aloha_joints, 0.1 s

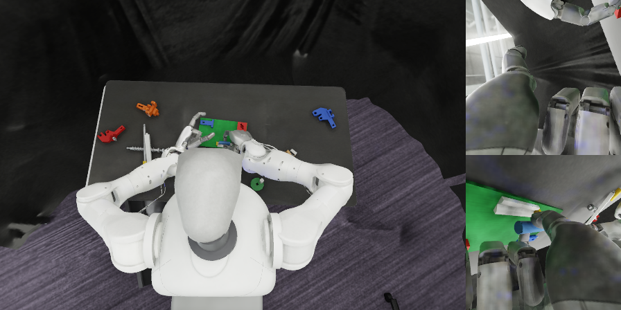R joints 58 -43 0 100 -91 -13 -33, 418 -29 39, 6 50 -86, -99 12 1, 12, tips -34 -89 192, -34 -107 192, -17 -77 100, 3 -78 93, 23 -84 83. L joints 44 -46 9 94 -40 -35 22, 456 34 135, 31 -95 -2, 91 31 -26, 96, tips -58 44 200, -61 158 197, -20 75 101, 1 77 96, 18 80 85. Camera -9 -42 1240, 30 -2 -95, -2 -100 1
[0.774, -0.811, 0.155, 1.633, -0.692, -0.605, 0.378, 1.00, -0.058, 0.044, 0.200, -0.061, 0.158, 0.197, -0.020, 0.075, 0.101, 0.001, 0.077, 0.096, 0.018, 0.080, 0.085, 1.006, -0.745, 0.002, 1.742, -1.584, -0.232, -0.584, 0.13, -0.034, -0.089, 0.192, -0.034, -0.107, 0.192, -0.017, -0.077, 0.100, 0.003, -0.078, 0.093, 0.023, -0.084, 0.083]

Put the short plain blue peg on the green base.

[0.774, -0.811, 0.155, 1.633, -0.692, -0.605, 0.379, 1.00, -0.058, 0.044, 0.200, -0.061, 0.158, 0.197, -0.020, 0.075, 0.101, 0.001, 0.077, 0.096, 0.018, 0.080, 0.085, 0.997, -0.738, -0.002, 1.734, -1.597, -0.249, -0.588, 0.00, -0.034, -0.089, 0.192, -0.034, -0.107, 0.192, -0.017, -0.077, 0.100, 0.003, -0.078, 0.093, 0.023, -0.084, 0.083]
